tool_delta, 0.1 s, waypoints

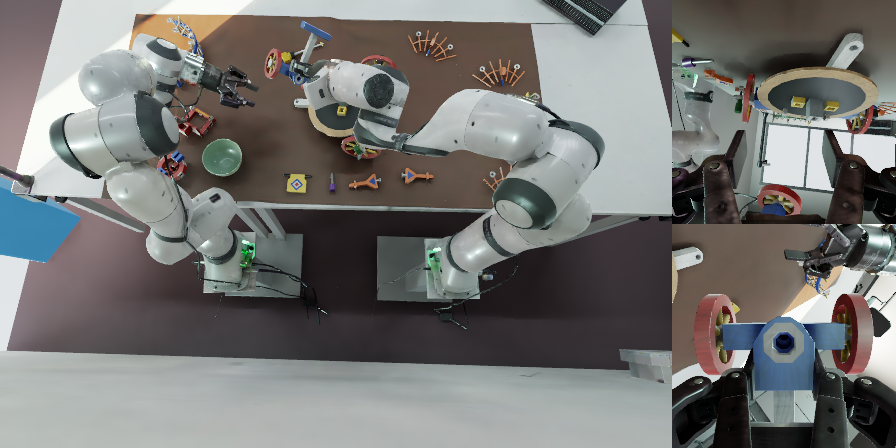R -100 813 651, -55 58 61, -77 -63 -10, 41. L -269 989 690, 86 50 -13, 9 10 99, 61. Camera 1142, 0 97 25, 100 0 0

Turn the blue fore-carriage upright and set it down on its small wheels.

R500500500500500500459 L517496473492520480505
